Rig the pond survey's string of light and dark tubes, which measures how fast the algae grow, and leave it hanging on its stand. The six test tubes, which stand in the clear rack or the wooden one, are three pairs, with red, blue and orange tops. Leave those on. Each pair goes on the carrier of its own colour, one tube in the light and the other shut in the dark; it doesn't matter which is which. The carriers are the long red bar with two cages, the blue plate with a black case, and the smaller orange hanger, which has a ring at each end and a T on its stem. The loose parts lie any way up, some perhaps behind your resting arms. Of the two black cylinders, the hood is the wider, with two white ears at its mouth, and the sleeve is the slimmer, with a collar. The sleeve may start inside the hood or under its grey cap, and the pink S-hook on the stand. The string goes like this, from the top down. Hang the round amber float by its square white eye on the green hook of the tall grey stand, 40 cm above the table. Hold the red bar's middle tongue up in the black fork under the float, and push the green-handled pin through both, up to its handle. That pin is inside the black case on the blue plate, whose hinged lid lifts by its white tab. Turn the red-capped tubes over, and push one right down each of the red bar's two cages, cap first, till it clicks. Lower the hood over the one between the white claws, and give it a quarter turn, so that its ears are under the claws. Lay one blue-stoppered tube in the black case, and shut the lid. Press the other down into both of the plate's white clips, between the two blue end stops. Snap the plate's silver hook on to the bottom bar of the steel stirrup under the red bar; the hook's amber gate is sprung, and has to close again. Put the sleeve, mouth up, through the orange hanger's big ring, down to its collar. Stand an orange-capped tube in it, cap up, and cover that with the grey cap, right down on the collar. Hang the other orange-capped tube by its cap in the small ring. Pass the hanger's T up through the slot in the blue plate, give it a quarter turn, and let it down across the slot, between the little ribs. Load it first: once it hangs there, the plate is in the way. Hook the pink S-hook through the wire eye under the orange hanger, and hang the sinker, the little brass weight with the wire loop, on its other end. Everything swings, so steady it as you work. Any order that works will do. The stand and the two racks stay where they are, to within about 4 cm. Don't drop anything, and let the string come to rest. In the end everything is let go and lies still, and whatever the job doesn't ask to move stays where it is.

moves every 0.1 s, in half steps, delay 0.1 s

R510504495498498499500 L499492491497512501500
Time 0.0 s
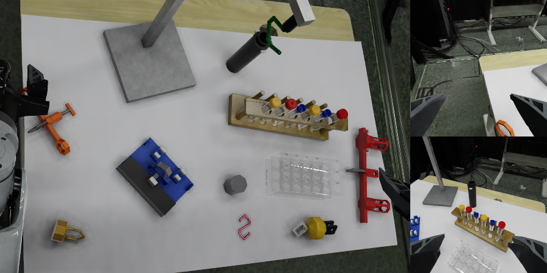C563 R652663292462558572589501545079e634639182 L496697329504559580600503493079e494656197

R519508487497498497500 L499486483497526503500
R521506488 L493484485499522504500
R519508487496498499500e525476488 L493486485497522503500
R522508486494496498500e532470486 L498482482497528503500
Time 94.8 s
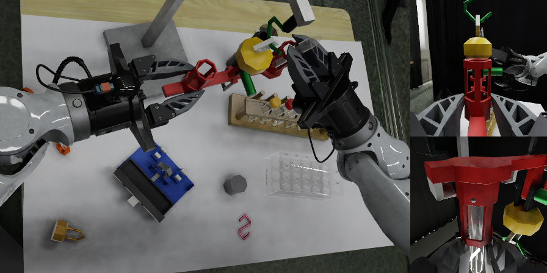C563 R592640328424466554442500418014e663631225 L562656316593500535535500407029e459639226

R500504500498500499511
hold
hold
hold
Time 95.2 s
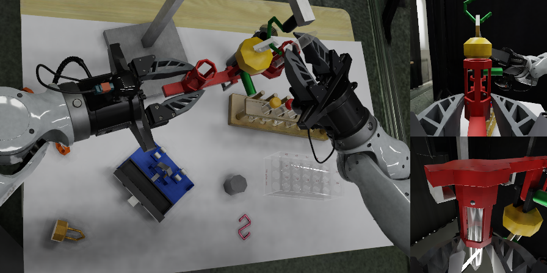C563 R592640328423466555442499418026e663631225 L562656316593500535535500407029e459639226

hold
R508504496
R513506492
R517506489e498504487
R516506491e496506486
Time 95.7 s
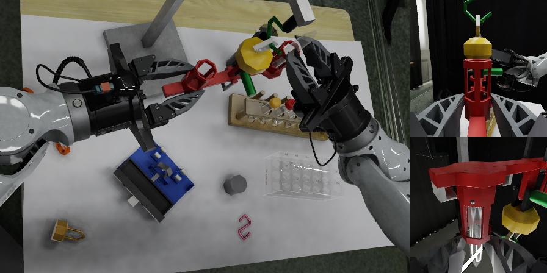C563 R593641327423466555442499418026e664630225 L562656316593500535535500407029e459639226

R515506493
R513504492
R511504493
R509504492
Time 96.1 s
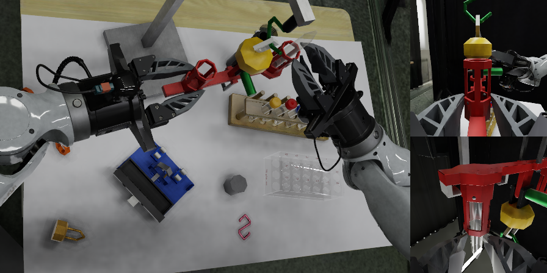C563 R596642326423466555442499418026e664630222 L562656316593500535535500407029e459639226

R508502494
R508502494
R508502494e493510489
R508502496e491512489
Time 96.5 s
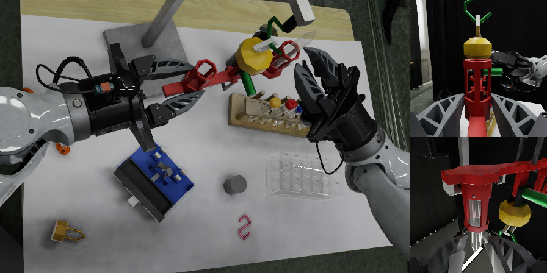C563 R597643324423467555442499418026e664630222 L562656316593500535535500407029e459639226

R510502497
R508502496
R508502496
R508502496
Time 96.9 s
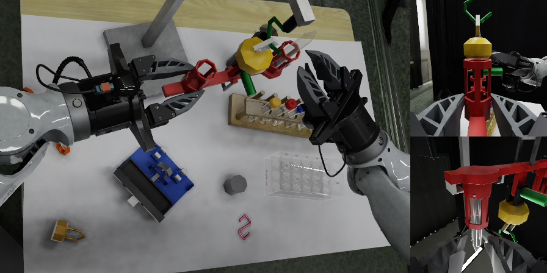C563 R598643324423467555442499418026e663631220 L562656316593500535535500407029e459639226

R508502496
R508502496
R508502496e492508491
R508502496e491510490
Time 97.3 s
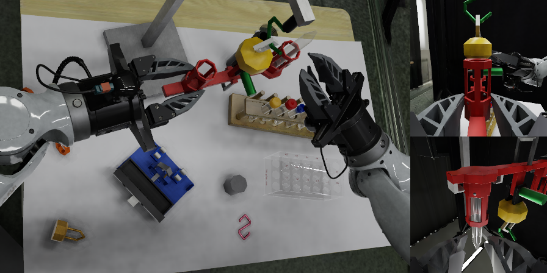C563 R600644323423467555442499418026e663630219 L562656316593500535535500407029e459639226

R505500498
hold
hold
hold
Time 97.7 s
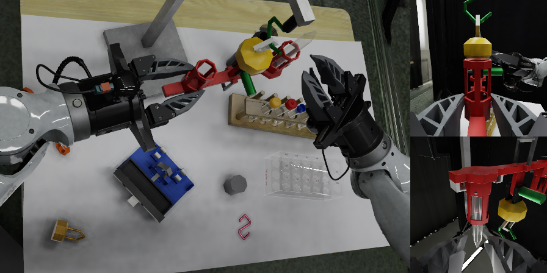C563 R601644323423467555442499419026e662632218 L562656316593500535535500407029e459639226

hold
R505510498493500514500
R510520497486498529500
R509530499482500534500
R510528501482500534500
R509528499482500534500
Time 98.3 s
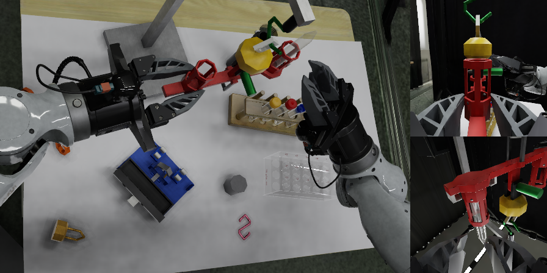C563 R602647322429459558444483419026e659636217 L562656316593500535535500407029e459639226

R511526499482500534500
R511526498482500534500
R511528498482500534500
R509528499482500534500
